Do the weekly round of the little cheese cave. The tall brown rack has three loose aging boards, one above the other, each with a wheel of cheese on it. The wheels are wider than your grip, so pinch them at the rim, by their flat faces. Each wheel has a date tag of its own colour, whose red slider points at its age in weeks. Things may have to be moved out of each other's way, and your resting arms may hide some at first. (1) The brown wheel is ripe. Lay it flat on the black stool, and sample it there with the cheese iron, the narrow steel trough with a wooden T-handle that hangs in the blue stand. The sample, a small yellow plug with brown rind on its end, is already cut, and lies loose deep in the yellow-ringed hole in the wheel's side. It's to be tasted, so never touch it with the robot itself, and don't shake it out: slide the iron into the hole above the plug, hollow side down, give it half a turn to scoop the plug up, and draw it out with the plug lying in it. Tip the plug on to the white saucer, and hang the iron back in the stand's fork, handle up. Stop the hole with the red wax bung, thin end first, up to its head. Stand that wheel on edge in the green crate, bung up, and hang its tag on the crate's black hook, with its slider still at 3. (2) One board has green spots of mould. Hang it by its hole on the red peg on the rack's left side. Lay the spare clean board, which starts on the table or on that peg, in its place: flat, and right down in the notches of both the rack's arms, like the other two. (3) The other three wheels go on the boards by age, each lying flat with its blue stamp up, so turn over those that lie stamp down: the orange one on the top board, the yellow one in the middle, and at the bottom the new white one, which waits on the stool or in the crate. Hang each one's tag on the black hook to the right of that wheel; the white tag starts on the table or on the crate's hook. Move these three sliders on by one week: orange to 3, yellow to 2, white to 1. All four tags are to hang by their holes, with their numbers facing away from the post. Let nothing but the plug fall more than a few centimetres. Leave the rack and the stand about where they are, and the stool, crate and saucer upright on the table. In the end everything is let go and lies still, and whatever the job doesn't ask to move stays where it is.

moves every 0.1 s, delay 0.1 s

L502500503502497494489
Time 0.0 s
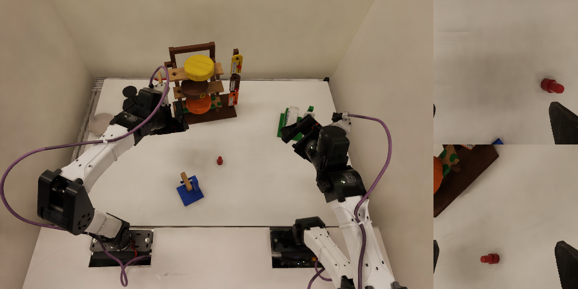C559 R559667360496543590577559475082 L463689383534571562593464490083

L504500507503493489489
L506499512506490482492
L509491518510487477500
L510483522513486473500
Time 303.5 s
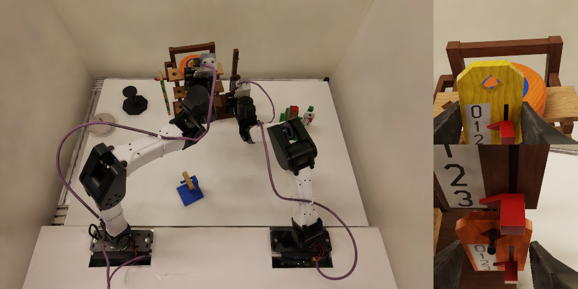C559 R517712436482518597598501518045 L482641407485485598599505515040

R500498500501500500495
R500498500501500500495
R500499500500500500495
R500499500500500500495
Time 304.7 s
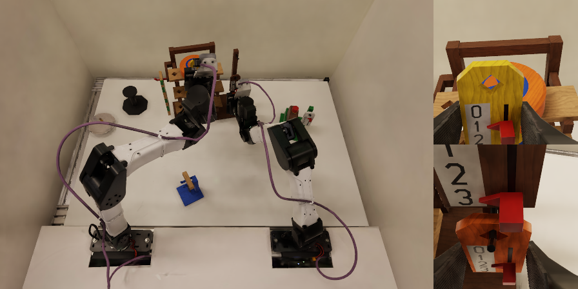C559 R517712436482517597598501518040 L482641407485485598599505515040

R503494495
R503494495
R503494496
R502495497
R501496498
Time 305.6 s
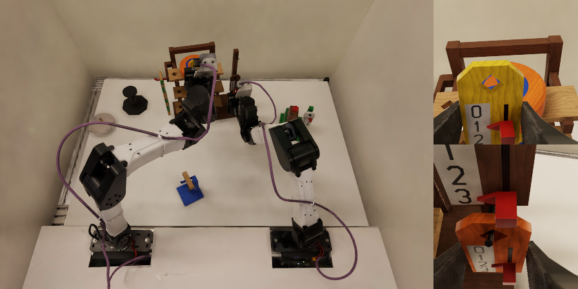C559 R518710435482517597598501518040 L482641407485485598599505515040

hold
R500499497499499499500
R501497494
R502496492
R502494491
R502493490
R502493489
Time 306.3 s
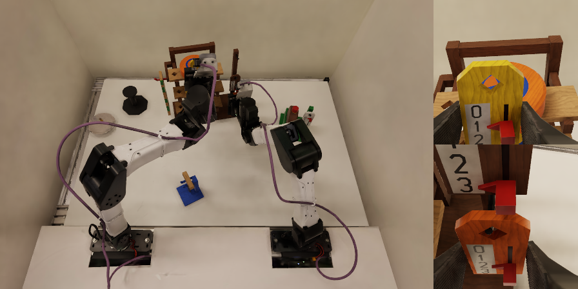C559 R519709432482518597598501518040 L482641407485485598599505515040

R502495485499499499500
R502497481
R502487479497498498500
R500477479495498498500
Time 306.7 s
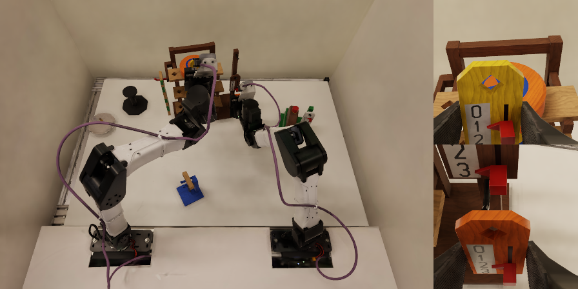C559 R521707428482519597598501518040 L482641407485485598599505515040

R498459482493498497500
R497450483490497497500
R497448484487498496500
R496448486486498495500
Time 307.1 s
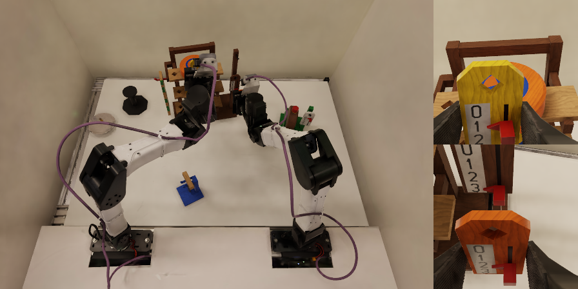C559 R522692423482522596598500519040 L482641407485485598599505515040

R496453484484498495500
R496460482482497494500
R497464481481497494500
R498465480481497493500
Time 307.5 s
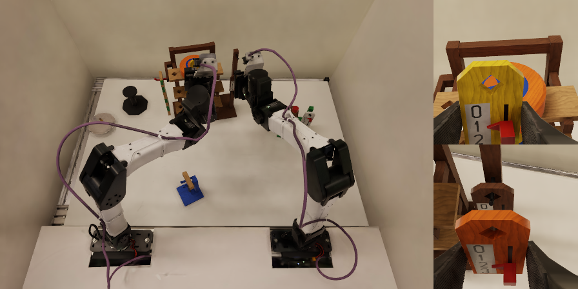C559 R522670421482529594598500519040 L482641407485485598599505515040

R496474486483498494500
R494484492485498495500
R492506500487498496500
R490528506487498495500
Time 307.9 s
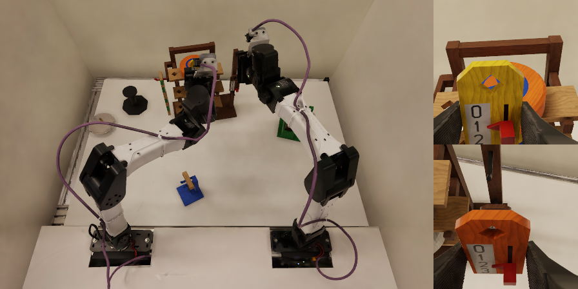C559 R523649418483534592598500519040 L482641407485485598599505515040

R490538509488498496500
R489532511491498497500
R489518513495498499500
R490509514497499500500
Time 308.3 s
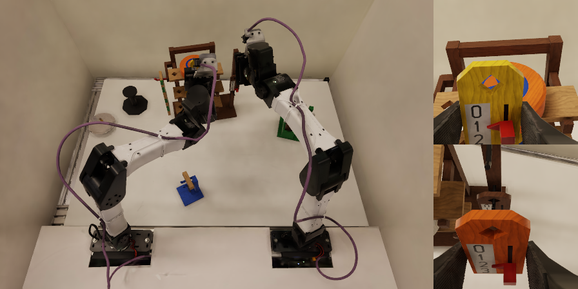C559 R522657420484543589598498519040 L482641407485485598599505515040

R490507512
R492510509497499500500
R493514506497498500500
R493514506497498500500
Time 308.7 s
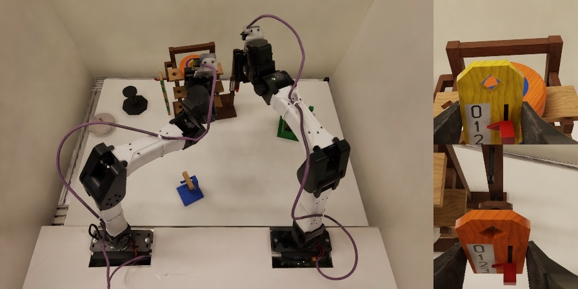C559 R521656421484542589598498519040 L482641407485485598599505515040

R493514506497498500500
R493514506497498500500
R493513506497499500500
R495509504
R497501502
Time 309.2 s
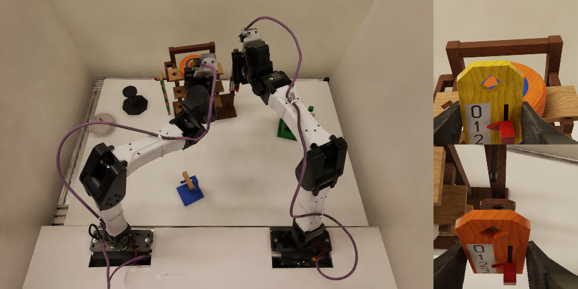C559 R520660423484545588598498519040 L482641407485485598599505515040

R499495499
R499493499
R500496499
R500498499
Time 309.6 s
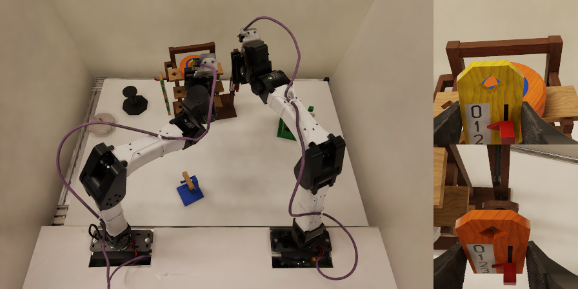C559 R520660423483545588598499520040 L482641407485485598599505515040

R500498499
R500498499
R500498499
hold
hold
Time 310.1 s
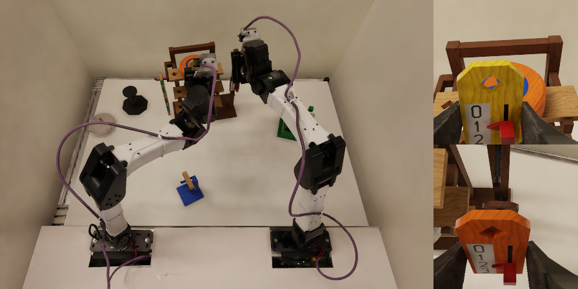C559 R520660423483545588598499520040 L482641407485485598599505515040

hold
R499499503501500500490
R499500507
R498500509
R498502509
R498508510
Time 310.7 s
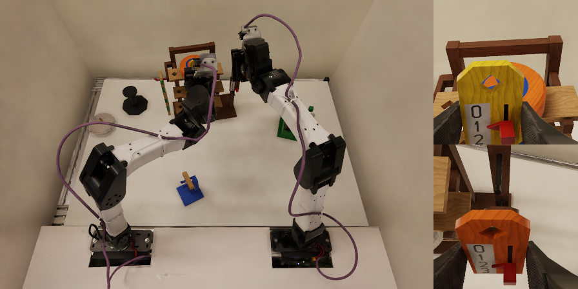C559 R519657424482542589598499520039 L482641407485485598599505515040

R498512511
R499511512499501499490
R499511511
R501510508
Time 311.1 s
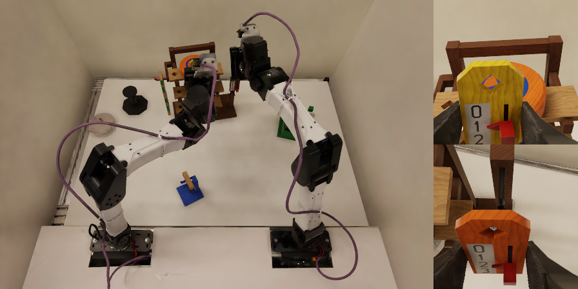C559 R518658426483542589598499520039 L482641407485485598599505515040

R502508507
R502507506
R502506505
R502507505
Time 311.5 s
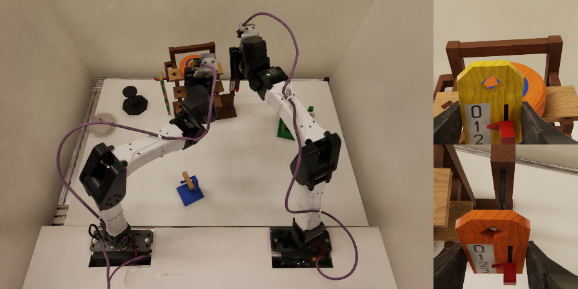C559 R518658427483542589598499520039 L482641407485485598599505515040

R502508505
R502508505
R502505504
R501501502
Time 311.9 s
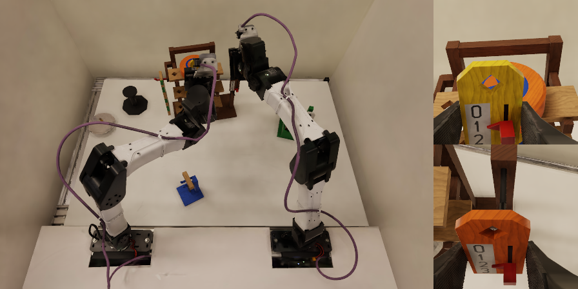C559 R518660427483544588598499520039 L482641407485485598599505515040

R501498501
R501497500
R501497500
R501497500
R501497500
R501497500
R501497500
R501497500
R500497500
R501498500
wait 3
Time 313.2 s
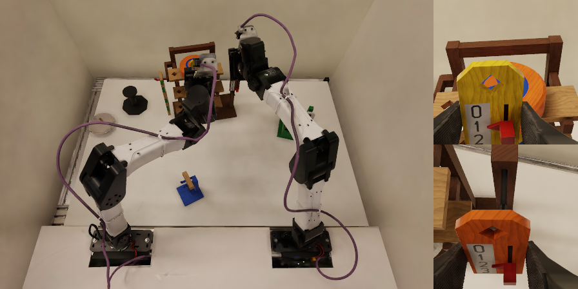C559 R518660428483544588598499520039 L482641407485485598599505515040

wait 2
R500501502
R500502505
R500502505
R500503508
R499505510
R498507512
R496511513
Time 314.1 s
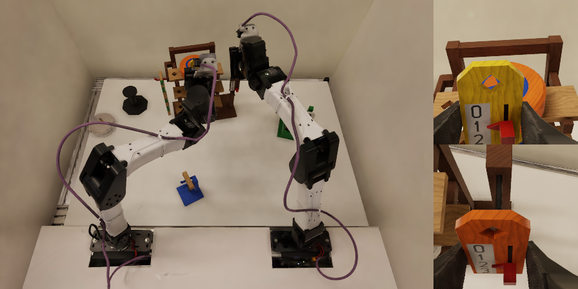C559 R518659429483542589598499519039 L482641407485485598599505515040

R496513513
R495512513498500499490
R496509511
R495508511
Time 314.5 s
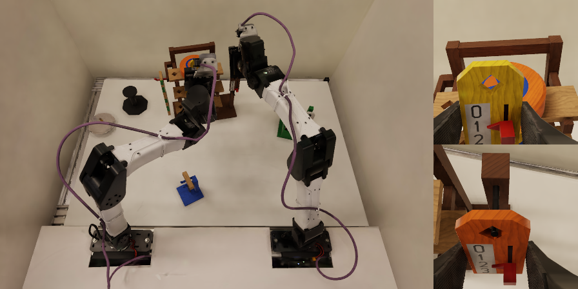C559 R518661431484543589598499518039 L482641407485485598599505515040

R500500500500500500490
hold
hold
hold
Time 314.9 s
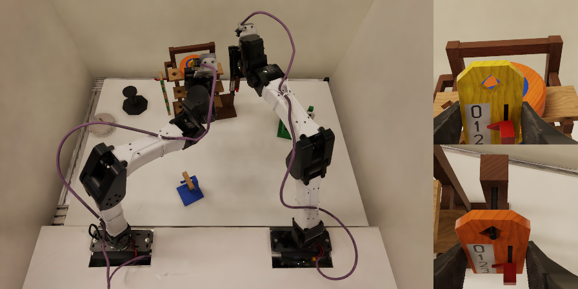C559 R518661431484544588598499518039 L482641407485485598599505515040

R499500498
R499500495500499500490
R499499492
R500497489
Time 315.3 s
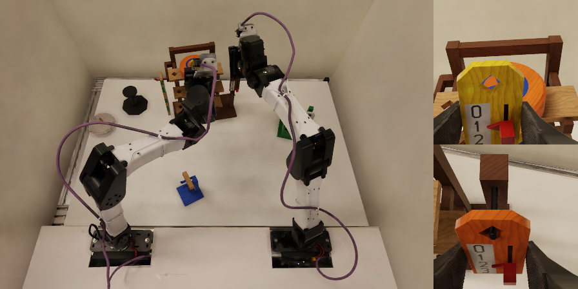C559 R518662431484544589598499518039 L482641407485485598599505515040

R501494484
R503490483500499500490
R503492484
R502494485
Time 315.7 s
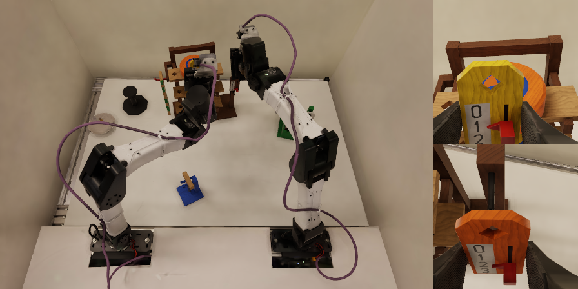C559 R519661429484543589598499518039 L482641407485485598599505515040

R501499486498499499490
R500502486497499499490
R500501486497499499490
R500501484497498499490
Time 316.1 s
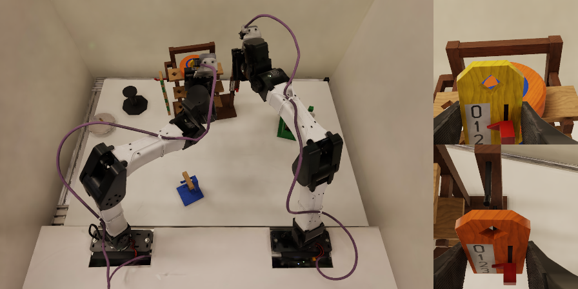C559 R521659426484543589598499518039 L482641407485485598599505515040

R499501486497498499490
R498501488497498499490
R496502491498498499490
R496504492497499499490
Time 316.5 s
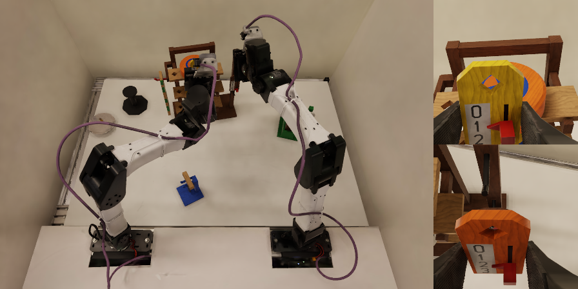C559 R521659425484543589598499518039 L482641407485485598599505515040

R496504492497498499490
R496502492497498499490
R497502492497499499490
R498502493
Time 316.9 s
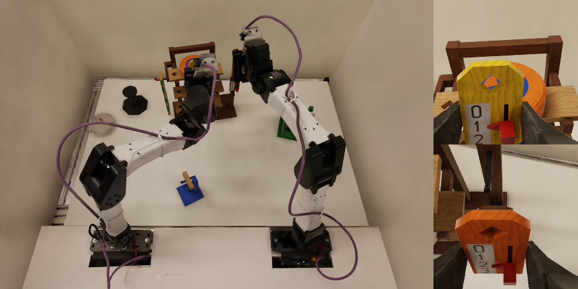C559 R521659424484544588598499518039 L482641407485485598599505515040

R499500495
R500498498
R501497500
R500497501
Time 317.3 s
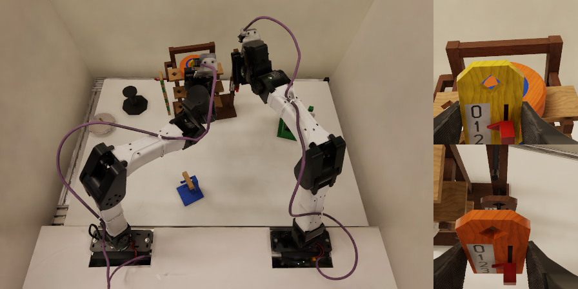C559 R520660422484546587598498519039 L482641407485485598599505515040

R500497502
R500496502
R500496502
R500496502
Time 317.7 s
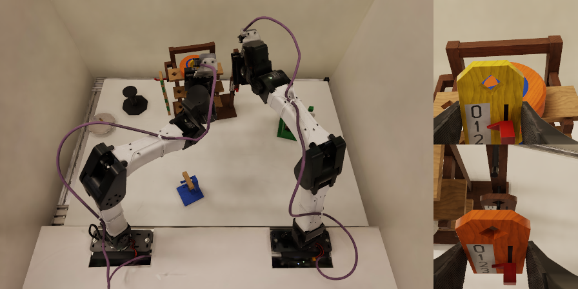C559 R520660422484547587598498519039 L482641407485485598599505515040

R500497502
hold
hold
hold
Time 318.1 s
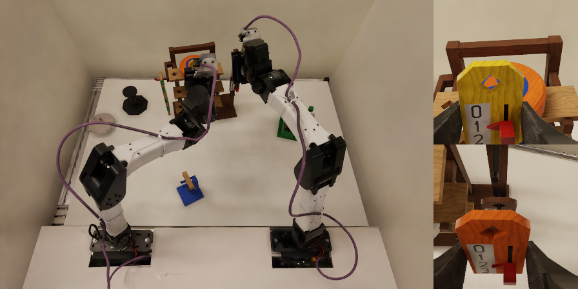C559 R520659422484546587598498519039 L482641407485485598599505515040

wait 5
R499501505
R498502508501500500490
R497503511
R497508511
R496512513
